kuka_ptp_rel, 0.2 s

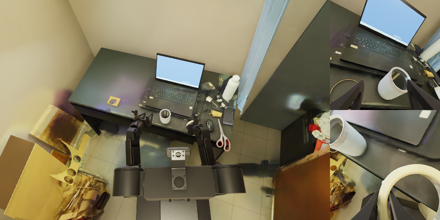R joints -4 3 10 -111 -22 -7 78, 397 -108 105, 51 37 -78, 18 -93 -33, 16. L joints 4 -5 4 103 41 -10 -45, 468 156 168, 84 -48 -27, -31 -81 49, 61. Camera -118 44 1298, 48 0 -88, -2 -100 -1

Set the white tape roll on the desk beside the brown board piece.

R: PTP_REL {A1 -0.89, A2 -0.13, A3 -3.63, A4 -0.30, A5 -12.18, A6 1.92, A7 -2.12}
R: GRIP(0.6)
L: PTP_REL {A1 2.79, A2 -0.10, A3 0.42, A4 -3.63, A5 10.59, A6 -2.77, A7 -3.25}
L: GRIP(48.1)
